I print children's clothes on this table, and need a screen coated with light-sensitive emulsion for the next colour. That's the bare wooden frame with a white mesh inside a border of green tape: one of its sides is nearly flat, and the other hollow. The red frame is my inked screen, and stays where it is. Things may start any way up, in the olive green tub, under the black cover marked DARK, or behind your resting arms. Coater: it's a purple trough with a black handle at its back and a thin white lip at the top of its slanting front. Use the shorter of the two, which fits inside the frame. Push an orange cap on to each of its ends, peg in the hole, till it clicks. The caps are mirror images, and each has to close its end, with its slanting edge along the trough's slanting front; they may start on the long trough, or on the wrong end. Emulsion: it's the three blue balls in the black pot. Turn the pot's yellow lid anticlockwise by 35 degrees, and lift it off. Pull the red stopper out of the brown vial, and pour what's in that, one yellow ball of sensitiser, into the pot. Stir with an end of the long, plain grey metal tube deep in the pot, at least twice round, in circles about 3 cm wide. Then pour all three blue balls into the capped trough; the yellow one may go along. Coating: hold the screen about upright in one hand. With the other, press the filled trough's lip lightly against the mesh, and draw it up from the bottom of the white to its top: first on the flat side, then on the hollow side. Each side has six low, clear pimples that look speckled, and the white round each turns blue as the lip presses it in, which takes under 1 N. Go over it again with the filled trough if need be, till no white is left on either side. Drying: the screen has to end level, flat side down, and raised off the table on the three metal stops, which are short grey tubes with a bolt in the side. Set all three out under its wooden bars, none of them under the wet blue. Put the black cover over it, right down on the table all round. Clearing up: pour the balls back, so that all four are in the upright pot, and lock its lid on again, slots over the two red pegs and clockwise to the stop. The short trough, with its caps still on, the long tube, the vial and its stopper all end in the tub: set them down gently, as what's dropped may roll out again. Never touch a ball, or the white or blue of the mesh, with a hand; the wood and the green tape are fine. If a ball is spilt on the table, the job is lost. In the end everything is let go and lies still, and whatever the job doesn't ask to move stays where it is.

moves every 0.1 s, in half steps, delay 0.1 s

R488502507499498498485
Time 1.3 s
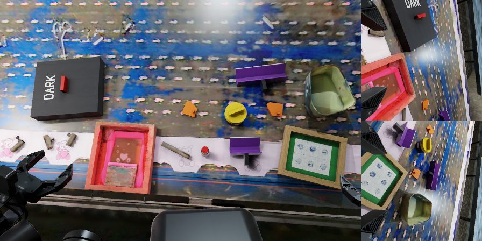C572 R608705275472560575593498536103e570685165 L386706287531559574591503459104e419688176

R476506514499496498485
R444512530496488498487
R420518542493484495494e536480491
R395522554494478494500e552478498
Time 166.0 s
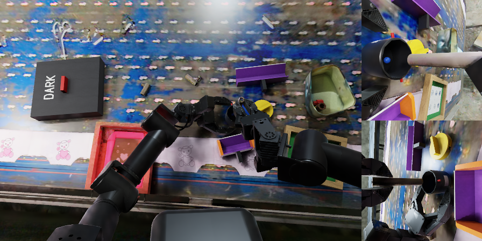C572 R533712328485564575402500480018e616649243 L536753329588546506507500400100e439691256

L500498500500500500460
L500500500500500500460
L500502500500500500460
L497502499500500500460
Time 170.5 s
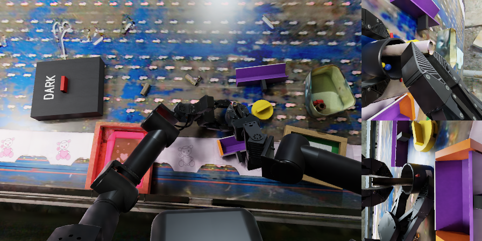C572 R529731331485564575402501480018e610660244 L536753329589546506507500400072e439691256

R503502468
R515504470e516500472
R527504479e520496470
R530502487
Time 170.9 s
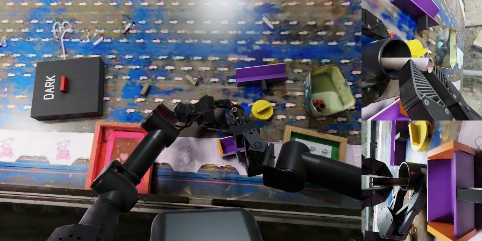C572 R530731326485564576402501479018e611660242 L536753329589546506506500400072e439691256

R529504497
R525504507
R520504518
R519504528
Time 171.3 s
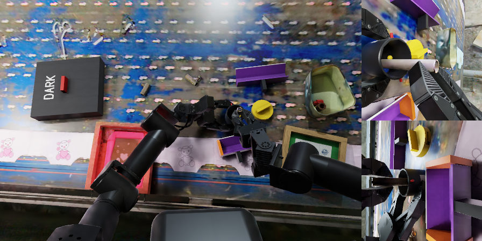C572 R534731326484564575402500479018e614659239 L536753329589546506506500400072e439691256

R505498532
R495496531
R480496521
R473496513
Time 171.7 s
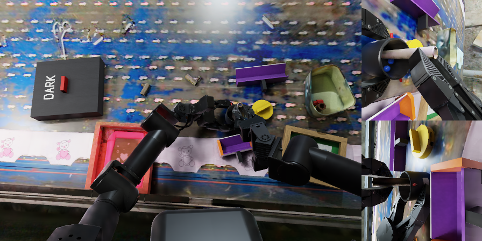C572 R534732331484564575402500479018e612659241 L536753329589546506506500400072e439691256

R472498500
R476498491
R483498478
R488500468
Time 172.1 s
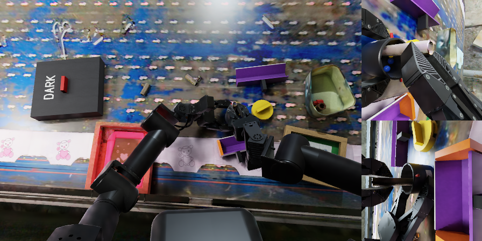C572 R529731331485564575402501480018e610661244 L536753329589546506506500400072e439691256

R503502468
R516504472
R527502482
R531502489
